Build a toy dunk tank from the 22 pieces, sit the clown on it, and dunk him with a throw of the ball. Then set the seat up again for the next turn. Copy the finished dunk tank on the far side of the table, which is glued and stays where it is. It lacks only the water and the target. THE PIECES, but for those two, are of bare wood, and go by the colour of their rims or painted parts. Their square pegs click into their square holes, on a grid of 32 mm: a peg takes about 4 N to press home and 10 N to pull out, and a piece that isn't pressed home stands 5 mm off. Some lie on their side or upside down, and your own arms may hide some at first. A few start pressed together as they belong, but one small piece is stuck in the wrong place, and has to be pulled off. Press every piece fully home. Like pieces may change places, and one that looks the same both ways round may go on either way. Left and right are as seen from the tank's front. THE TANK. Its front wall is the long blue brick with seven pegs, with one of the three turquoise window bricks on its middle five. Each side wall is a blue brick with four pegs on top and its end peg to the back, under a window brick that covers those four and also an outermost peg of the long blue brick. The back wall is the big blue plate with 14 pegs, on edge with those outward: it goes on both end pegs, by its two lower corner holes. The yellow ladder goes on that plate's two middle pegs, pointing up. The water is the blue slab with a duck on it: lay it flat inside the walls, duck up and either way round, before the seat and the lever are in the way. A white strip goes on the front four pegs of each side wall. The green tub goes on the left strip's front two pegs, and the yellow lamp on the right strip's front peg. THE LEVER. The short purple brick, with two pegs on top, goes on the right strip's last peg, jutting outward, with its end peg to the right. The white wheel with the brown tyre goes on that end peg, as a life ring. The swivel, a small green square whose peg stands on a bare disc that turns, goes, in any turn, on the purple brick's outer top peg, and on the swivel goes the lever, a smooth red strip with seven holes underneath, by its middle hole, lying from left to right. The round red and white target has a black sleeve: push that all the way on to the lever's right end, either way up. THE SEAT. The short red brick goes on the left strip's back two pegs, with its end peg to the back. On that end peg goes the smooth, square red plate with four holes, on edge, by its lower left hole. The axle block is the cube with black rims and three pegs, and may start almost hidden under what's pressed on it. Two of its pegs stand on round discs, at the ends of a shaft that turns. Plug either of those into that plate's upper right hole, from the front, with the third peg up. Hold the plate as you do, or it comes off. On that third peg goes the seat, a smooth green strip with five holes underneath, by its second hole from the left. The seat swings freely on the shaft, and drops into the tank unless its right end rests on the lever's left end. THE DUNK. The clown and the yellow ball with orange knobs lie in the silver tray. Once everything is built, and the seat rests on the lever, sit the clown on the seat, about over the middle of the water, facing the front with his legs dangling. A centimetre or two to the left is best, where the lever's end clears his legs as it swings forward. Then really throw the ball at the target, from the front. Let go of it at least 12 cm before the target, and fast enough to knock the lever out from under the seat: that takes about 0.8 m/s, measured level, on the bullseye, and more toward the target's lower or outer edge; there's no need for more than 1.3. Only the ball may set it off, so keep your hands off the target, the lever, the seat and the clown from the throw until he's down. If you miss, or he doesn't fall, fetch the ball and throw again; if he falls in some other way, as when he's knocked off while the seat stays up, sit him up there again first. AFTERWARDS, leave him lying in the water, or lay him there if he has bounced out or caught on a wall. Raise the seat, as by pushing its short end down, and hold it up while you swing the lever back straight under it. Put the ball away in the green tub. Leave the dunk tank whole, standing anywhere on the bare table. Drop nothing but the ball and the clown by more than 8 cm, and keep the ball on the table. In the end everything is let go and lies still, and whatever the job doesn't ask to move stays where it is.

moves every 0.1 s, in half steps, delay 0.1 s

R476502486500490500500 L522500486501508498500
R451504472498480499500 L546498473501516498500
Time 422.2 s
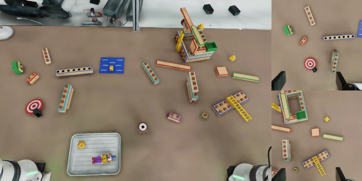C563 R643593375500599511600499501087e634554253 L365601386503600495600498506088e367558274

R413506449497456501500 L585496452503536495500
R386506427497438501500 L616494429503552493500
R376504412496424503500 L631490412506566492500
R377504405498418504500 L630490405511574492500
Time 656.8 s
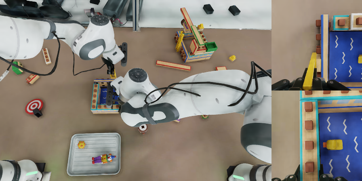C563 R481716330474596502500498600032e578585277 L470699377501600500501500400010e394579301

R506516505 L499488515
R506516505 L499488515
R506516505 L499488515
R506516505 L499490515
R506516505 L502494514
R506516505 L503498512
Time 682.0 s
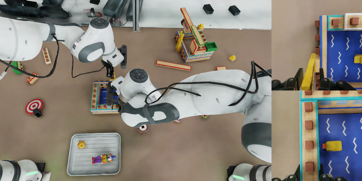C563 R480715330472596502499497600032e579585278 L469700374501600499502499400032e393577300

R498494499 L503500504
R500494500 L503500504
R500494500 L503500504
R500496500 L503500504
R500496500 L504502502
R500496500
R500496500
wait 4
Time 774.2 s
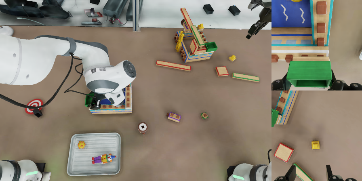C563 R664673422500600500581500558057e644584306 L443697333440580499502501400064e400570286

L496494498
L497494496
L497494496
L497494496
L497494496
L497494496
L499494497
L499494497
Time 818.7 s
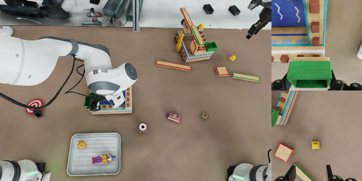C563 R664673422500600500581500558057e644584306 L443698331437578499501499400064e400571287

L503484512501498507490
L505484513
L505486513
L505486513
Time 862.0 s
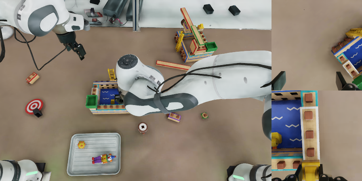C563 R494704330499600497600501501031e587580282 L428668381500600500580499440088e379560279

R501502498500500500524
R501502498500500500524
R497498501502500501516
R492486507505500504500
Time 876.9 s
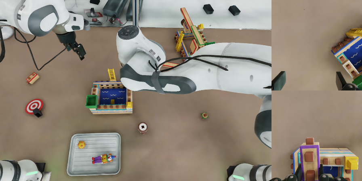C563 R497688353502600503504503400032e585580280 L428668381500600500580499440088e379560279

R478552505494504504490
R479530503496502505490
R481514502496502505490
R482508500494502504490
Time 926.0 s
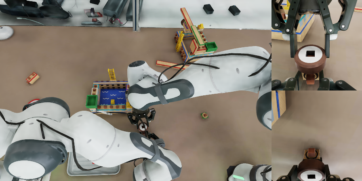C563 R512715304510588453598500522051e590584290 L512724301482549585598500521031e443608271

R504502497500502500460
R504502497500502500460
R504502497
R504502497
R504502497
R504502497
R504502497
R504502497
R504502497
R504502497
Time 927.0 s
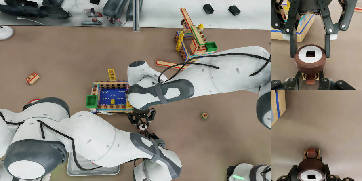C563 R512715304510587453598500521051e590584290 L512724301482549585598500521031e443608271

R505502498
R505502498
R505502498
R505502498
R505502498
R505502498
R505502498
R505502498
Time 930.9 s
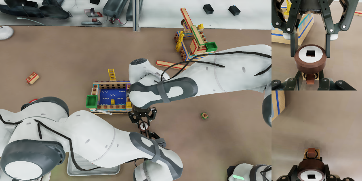C563 R513711304510587452598500521051e592581288 L513720301482549585598498521031e442607271

R490482493 L488582483481498502490
R497514512 L495560491487500498490
R504548524 L502554487487500498490
R508566526505502498490 L502554486487500498490
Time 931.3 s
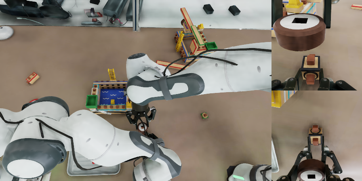C563 R511700300509585449598502522051e594577285 L512724300481551584597500522031e442607272

R508572526505504498490 L502554486487500498490
R505570527505504498490 L502554486487500498490
R505570527505502498490 L502554486487500498490
R502570528505502498490 L502554486487500498490
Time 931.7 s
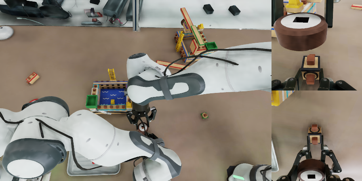C563 R511700299509585448598502521051e594577285 L512724300481551584597500522031e442607272

R502570528505502498490 L502554486487500498490
R502570528507502499490 L502554486487500498490
R502570528507502499490 L502554486487500498490
R502570528507502499490 L502554486487500498490
R500500500500500500490 L500500500500500500490
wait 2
R499516515 L505504494
R500530518 L506504492
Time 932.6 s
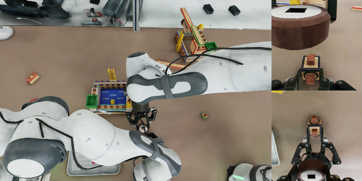C563 R511696297510584447598502522051e595576284 L511723302480550584597501523031e442607272

R501536516 L507504490
R499534515 L507504490
R497528512 L506504492
R495522511 L506504492
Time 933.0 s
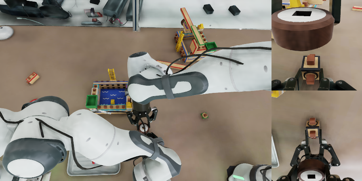C563 R512697298509584447598502521051e595575284 L511723302480550584597501523031e442607272

R493520510 L507504490
R493520510 L507504490
R496518509 L506504492
R498514508 L506504492
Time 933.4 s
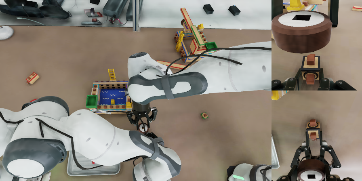C563 R511698298509585447598503520051e595576285 L511723302480550584597501523031e442607272

R498508508 L507504490
R498504508 L507504490
R498502508 L507504490
R498502508 L506504492
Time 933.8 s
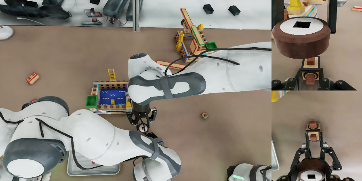C563 R511699298508584447598503520051e594577285 L511723302480550584597501523031e442607272

R500486518505494504490 L506504492498502499527
R500470527504492511490 L506504492498502499527
R504468551506482529490 L506504492498502499527
R511468570509476546490 L506504492498502499521
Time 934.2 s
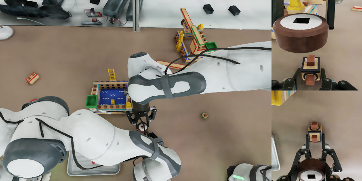C563 R510699300507585448597506522051e595576285 L511723302480550584597501523043e442607272

R515470576512470559490 L512492470498502499509
R519470567513468566490 L515480450
R520472552518466569490 L516442443497498492500
R519474543522466569490 L514408451499492484500
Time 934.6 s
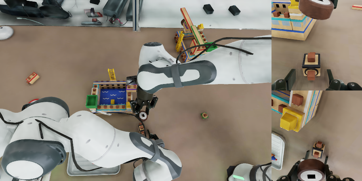C563 R510697315489588454587531539051e601574287 L511723298480551583597501523058e442606271

R519474538526466566490 L503400493500486473500
R520474536529468565490 L490408531499480466500
R519476538534468563490 L473430556498478463500
R520478541539468561490 L466452566493478463500
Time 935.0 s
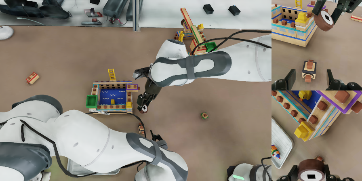C563 R511695324465585462562552559051e609570287 L514709296481553582595488530058e439598270

R520478541543470558490 L469470556491480469500
R518478540546472557490 L473480542489484472500e453444519
R519478543549474555490 L479484530490486475500e461450508
R519480544553474552490 L484482523492488476500
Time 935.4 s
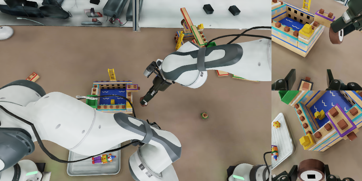C563 R512694333444578472533552579051e616569288 L510704306480560578588476541058e432590274

R516482550555476551490 L485480526494488475500
R510486554556478549490 L485476531496486476500e477432405
R506490561557480547490 L486464538496484471500
R504494566559482548490 L488458539493482468500
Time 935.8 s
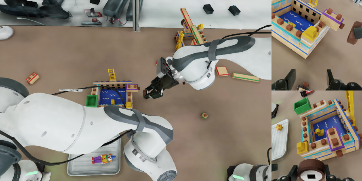C563 R515691341427567486510531595051e624569291 L508703311481567572581470550058e428582268

R499502571554486544490 L485462541490478466500
R496510578550490540490 L478470545485474466500
R484532561531496528490 L476474555477470465500
R473552542515500519490 L473476560472466462500
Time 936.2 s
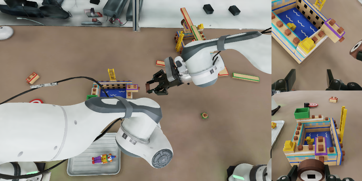C563 R518693351417555496497503600051e633576299 L506697318484574565567461562058e423575260

R459550520506502512490 L472472568466460459500
R451538510501504507490 L471468575460458459500
R459520507500504504490 L471466579456456463500
R471504506 L473464580452458466500e458484542
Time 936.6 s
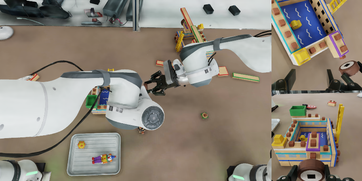C563 R514700354414550497495498600051e636586308 L502693329488588546540462583058e416570264

R483496507 L475464579449460471500e469496545
R492494507 L482464583449460473500
R495494506 L489466588452464479500
R494496504 L490472591454468485500
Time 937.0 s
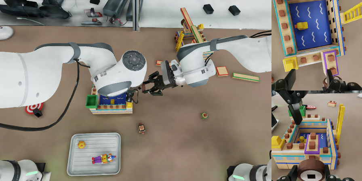C563 R512701354413550497495498600051e635588310 L495687342496598517511484598058e410568271

R495496502e505506504 L503508568467480491500
R495496502e505506504 L517546548479492497500
R493496501 L526570524489500499500
R493494501 L532576507493506501500
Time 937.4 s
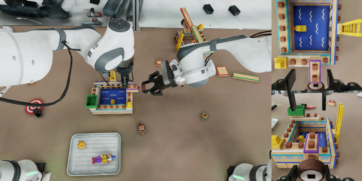C563 R512701355414551498496498600051e635588310 L491684352501600501496499600058e408570278

R493494501 L532554507496506500500
R493494501 L528534511498506499500
R493494501 L524518514500506500500
R493494501 L522512515500506500500
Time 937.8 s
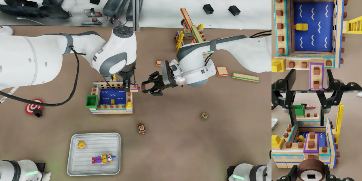C563 R512701355414551498496498600051e635588310 L492691351500600499496501600058e411573280

R493494501 L521512512500506500500
R495494502 L519514511500506500500
R499496502 L517516510500506500500
L517516510500506500500
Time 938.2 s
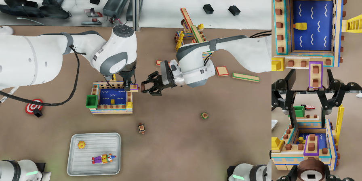C563 R511701355413550498497498600051e635588310 L493690351500600499496501600058e411573280

L517516510500506500500
L517516510500506500500
L517516510500506500500
L515514510
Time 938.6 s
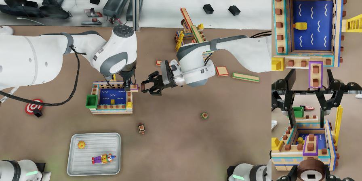C563 R511700355413549499497498600051e635589310 L493690351500600499497501600058e411573281

L513512511
L506508510
L503504508
L500500504
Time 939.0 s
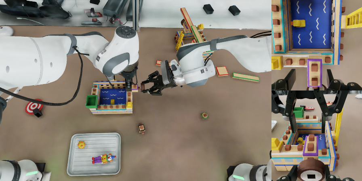C563 R511700355413549499497498600051e635589310 L495692352500600499498501600058e412575282

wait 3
L501518503
L501534503
L501536503
L502540501
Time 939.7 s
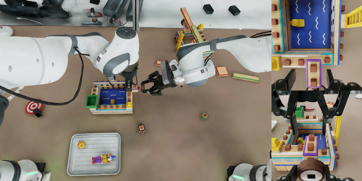C563 R511700355413549499497498600051e635589310 L495694352500600499499501600058e413576282

L502536501
L500530500
L499524502
L499516502
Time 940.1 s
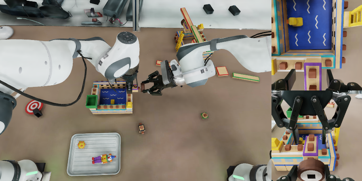C563 R511700355413549499497498600051e635589310 L495700352500600499499501600058e415578284

L500516500
L500516500
L500518500
L498518499
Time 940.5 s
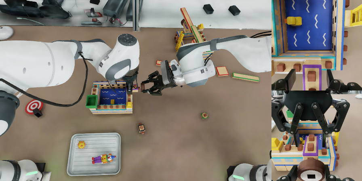C563 R511700355413549499497498600051e635589310 L495702353500600499499501600058e416579284

L498512499
L498506499
hold
hold
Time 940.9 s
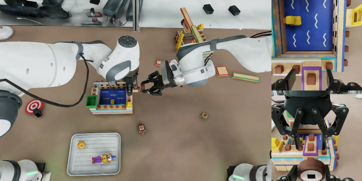C563 R511700355413549499497498600051e635589310 L495704353500600499499501600058e416580285

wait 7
L494498499
L491496500
L491496500
L492496498
L495496497
L495496496
L495496496
L495496496
L495496497
L495496497
L495496497
L495496497
L495496497
L495496497
L495496497
L495496497
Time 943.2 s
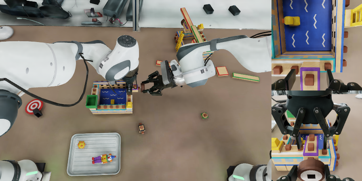C563 R511700355413549498497498600051e635589310 L495704353500600499499501600058e416580285

L496496498
L498496499
hold
hold
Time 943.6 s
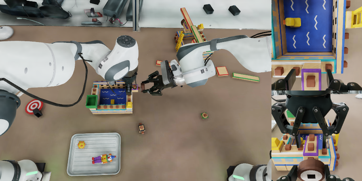C563 R511700355413550499497498600051e635589310 L494704353500600499499501600058e415579285

hold
hold
L501496503
L498496504
L498496504
L499498502
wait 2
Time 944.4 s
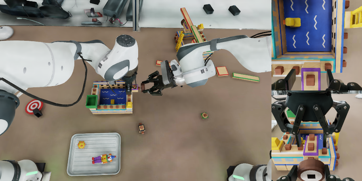C563 R511700355413550499497498600051e635588310 L494703353501600499499501600058e415579285

hold
L499500502502500501460
L499500502502500501460
L499500502502500501460
L499500502502500501460
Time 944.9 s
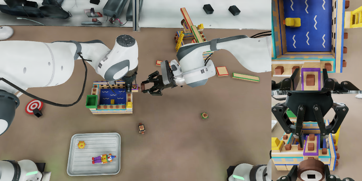C563 R511700355413550499497498600051e635588310 L494703353501600499499501600038e415579285

L500500500501500503468
L500500500501500503468
L500500500501500503468
hold
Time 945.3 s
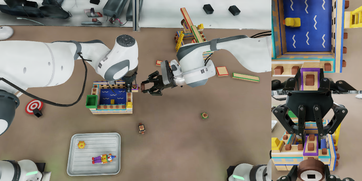C563 R511700355413550498497498600051e635588310 L494703353500600499499501600032e415579285

hold
hold
hold
hold
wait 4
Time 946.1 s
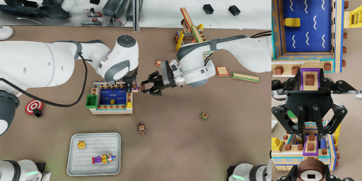C563 R511700355413550498497498600051e635588310 L494703353500600500499500600032e415579284

hold
R495500497499502502490
R491498496500502504490
R491498496
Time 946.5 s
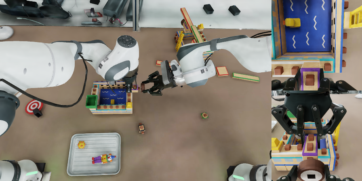C563 R511700355413549499498499600051e635588310 L494703353500600500499500600032e415579284

R491500496
R491500496
R493500497
R493500497 L500500504
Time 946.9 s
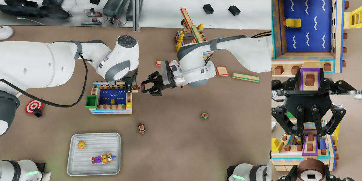C563 R511700354413549499498498600051e635588310 L494703353499600500499500600032e416579284

R493500497 L503500504
R493500497 L503500504
R493500497 L503500504
R494502499 L503500504
R496504500 L503500504
R497504501 L503500504
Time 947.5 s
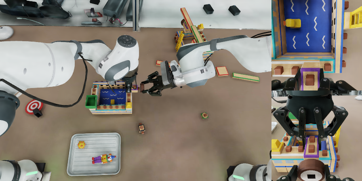C563 R510700354412548499498498600051e635588310 L494703353499600499499501600032e416579284

R498506504 L503500504
R498506504 L503500504
R498506504 L504500502
R498506504 L504500502
R498506504 L504500502
R496508503 L504500502
R494508504496502503490 L504500502
R495506506 L504500502
R496504509 L504500502
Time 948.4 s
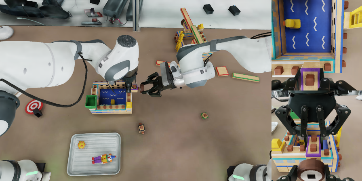C563 R510701353412548498497499600051e635589311 L494703353499600500499500600032e415579284

R495500511 L504500502
R495498511 L504500502
R495498511 L504500502
R495498511 L504500502
R497498512 L504500502
R497498512 L504500502
R496498509 L504500502
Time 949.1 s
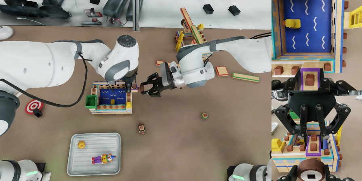C563 R510701353412547498498499600051e636590311 L494703353499600500499500600032e416579284

R497500507
R497500505
R497500505
R497500505
R497500505
R497500505
R497500505
R497500505
hold
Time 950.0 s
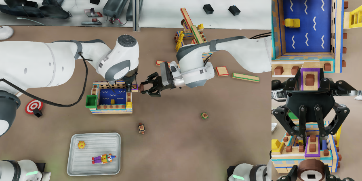C563 R510701354412547499498499600051e636590311 L494703353499600500499500600032e416579284

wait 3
R496498500 L502504496
R491498500 L502510496
R488498501 L502514496
R483498503501498503490 L503518495498502499490
R484498501 L503518495
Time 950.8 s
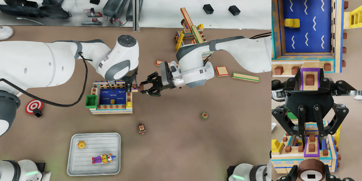C563 R510701354412547499499499600051e636591312 L494703353499600500499500600032e416579284

R484496501 L503518495
R484496501 L504518495
R484496501 L503518495
R484496501 L504518495
R484496501 L504518495
R484496501 L504518495
R484496501 L504518495
R484496501 L504518495
R484496501 L504518495
R484496501 L504518495
R484496501 L504518495
R484496501 L504518495
R493498501 L504518495
R501500503 L504518495
R505500503500498500490 L504518495
R512500503 L504518495
R512500503 L504518495
R514500502 L504518495
R518500500e514496498 L503518495
R515500496e514498498 L503518495
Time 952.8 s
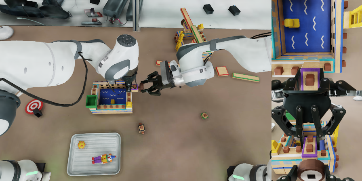C563 R510701355412547500499499600051e636591312 L494703353499600499499501600032e416579285

R510500494 L503518495
R507502490 L503518495
R503504488 L503518495
R505506489 L503518495
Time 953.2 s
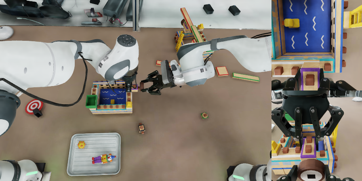C563 R510700356411546500500499600051e637591312 L494703353499600499499501600032e416579285

R506506492 L503518495
R506506492 L503518495
R506506492 L503518495
R506506492 L503518495
R506506492 L503518495
R508506493 L503518495
R508504493 L503518495
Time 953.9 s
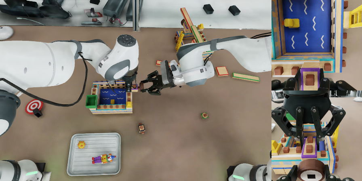C563 R510700356411546499498498600051e637592312 L494703353499600499499501600032e416579285

R507502495 L503518495
R507502495 L503518495
R507502495 L503518495
R507502495 L503518495
R507502495 L503518495
R507502495 L503518495
R507502495 L503518495
